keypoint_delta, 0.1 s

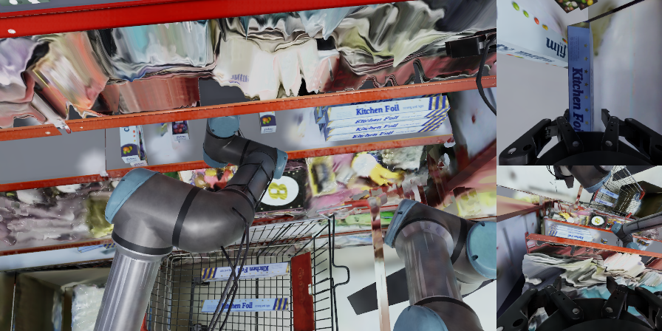R 378 683 483, -22 85 48, -94 -7 -32, 87. L -89 1173 772, -10 46 88, -5 -89 46, 64. Camera 1226, 0 94 35, 100 0 0

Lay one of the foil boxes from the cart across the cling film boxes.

R500500500504500501496500499 L500502500499479511501520490
